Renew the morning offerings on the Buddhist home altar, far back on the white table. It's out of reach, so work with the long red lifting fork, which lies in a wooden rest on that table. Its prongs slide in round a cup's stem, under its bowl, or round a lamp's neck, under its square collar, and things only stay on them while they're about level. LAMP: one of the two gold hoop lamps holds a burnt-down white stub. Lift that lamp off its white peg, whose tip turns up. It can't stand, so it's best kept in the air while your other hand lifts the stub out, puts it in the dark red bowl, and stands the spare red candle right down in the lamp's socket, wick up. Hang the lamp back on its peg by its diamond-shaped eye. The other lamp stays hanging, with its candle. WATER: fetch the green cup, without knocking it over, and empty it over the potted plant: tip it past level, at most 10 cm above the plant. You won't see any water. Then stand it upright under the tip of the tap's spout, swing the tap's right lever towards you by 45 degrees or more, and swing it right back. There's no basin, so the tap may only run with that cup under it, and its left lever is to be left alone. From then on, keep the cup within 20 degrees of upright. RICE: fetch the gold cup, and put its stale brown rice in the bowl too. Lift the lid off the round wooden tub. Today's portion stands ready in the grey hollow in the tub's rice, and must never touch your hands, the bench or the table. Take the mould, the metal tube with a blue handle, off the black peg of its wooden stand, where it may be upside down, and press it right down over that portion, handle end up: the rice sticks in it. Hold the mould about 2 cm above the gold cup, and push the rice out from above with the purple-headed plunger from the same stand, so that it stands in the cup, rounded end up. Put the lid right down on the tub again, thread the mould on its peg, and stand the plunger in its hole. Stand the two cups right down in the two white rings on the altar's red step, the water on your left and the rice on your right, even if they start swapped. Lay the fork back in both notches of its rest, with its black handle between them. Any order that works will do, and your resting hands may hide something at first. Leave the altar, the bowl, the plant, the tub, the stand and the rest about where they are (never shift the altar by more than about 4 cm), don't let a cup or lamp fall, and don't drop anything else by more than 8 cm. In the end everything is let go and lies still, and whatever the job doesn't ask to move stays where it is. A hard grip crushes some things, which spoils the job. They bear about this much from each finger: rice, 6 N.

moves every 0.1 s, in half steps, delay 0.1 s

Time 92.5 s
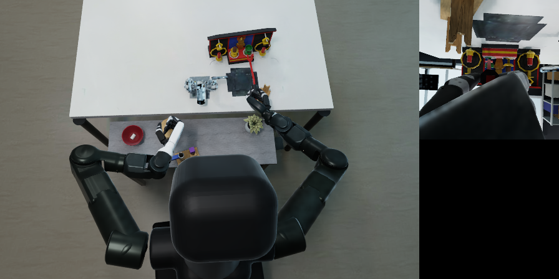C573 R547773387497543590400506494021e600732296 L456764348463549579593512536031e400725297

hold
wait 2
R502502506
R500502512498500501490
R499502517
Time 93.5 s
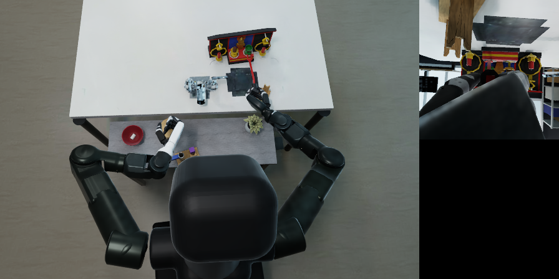C573 R547776390498545589400507494021e597733297 L456764348463549579593512536031e400725297

R495492515e489512502
R496504512
R497510507
R496502505
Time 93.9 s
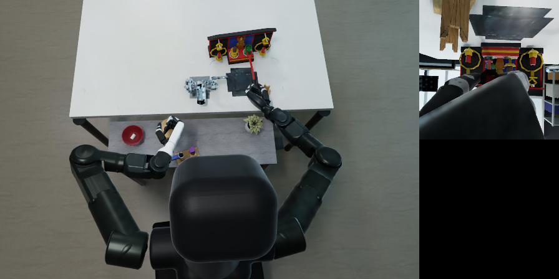C573 R547774393497544590400505494021e596734298 L456764348463549579593512536031e400725297

hold
hold
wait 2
R498496508
R498498516
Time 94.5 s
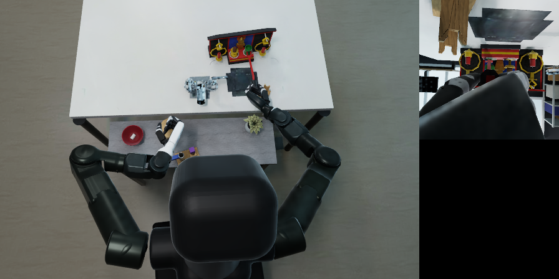C573 R547775393497545589400506494021e595734299 L456764348463549579593512536031e400725297

R497498521
R497498521
R497496514
R498496508
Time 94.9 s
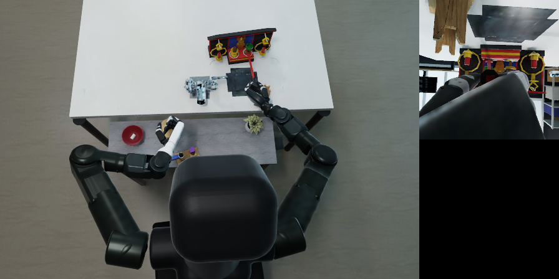C573 R547775396497545589400506494021e593734300 L456764348463549579593512536031e400725297

R501488504502502499490
R505478504
R504474502
R507474503
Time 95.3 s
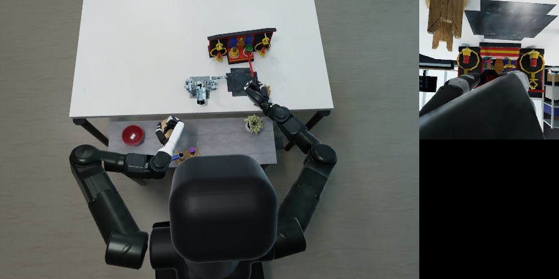C573 R546773397497545589400507494021e593733301 L456764348463549579593512536032e400725297

R507474503
R506474501
R507480503
R507488503
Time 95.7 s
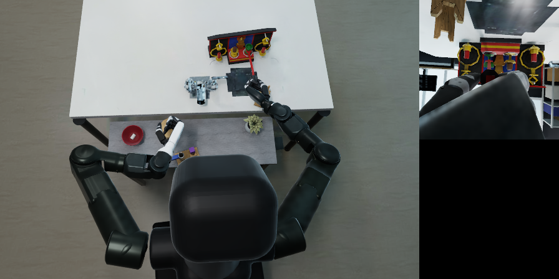C573 R546770397497544590400507494021e594732301 L456764348463549579593512536032e400725297

R506494501
R503496501
R503496501
R503498501
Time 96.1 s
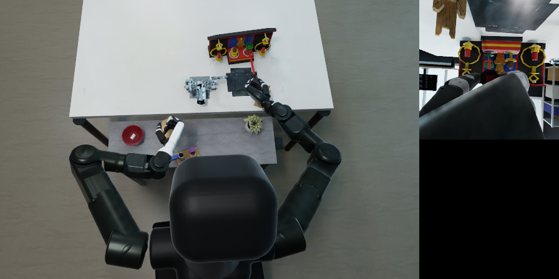C573 R547770397498544590400507494021e595731301 L456764348463549579593512536032e400725297

hold
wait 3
R501502490
R501504480
R503508465
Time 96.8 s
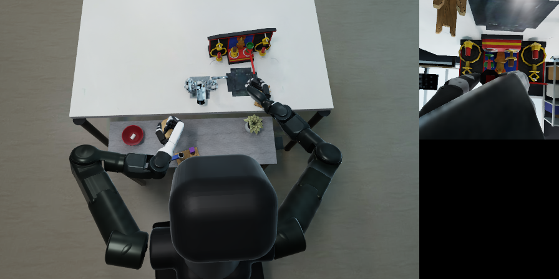C573 R546768396497543590400506494021e596731299 L456764348463549579593512536032e400725297

R507514455498500497490
R508514442
R508512435
R502514427498502497490
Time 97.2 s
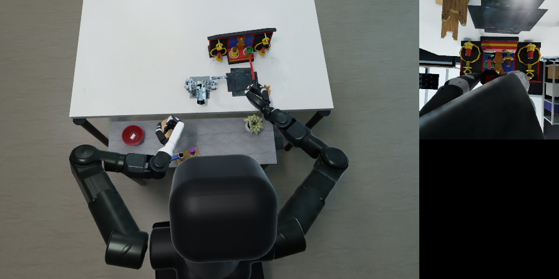C573 R546768387498543590400506494021e601731295 L456764348463549579593512536032e400725297

R498516425498504497490
R486518421496504498490
R479518420497506499490
R482516443
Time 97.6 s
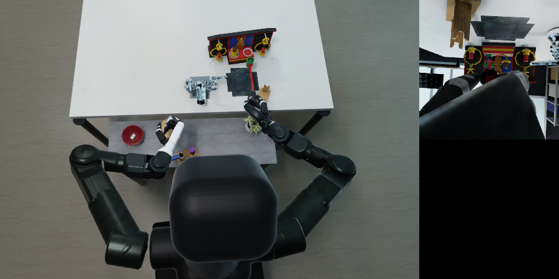C573 R544769373503543590400507499021e605732290 L456764348463549579593512536032e400725297

R479518442497504499490
R476518434497508499490
R473514444
R469518441497502502490
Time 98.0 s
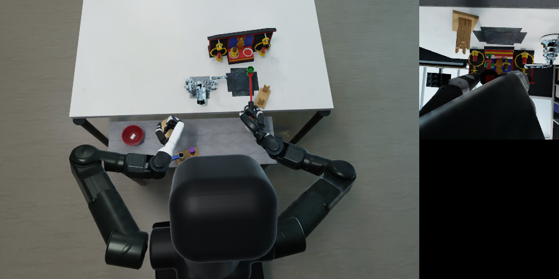C573 R540771363506545589400507503021e606735286 L456764348463549579593512536032e400725297

R473514437498506501490
R463516421498506501490
R462520420497506502490e482532495
R460520421498506504490e477530498
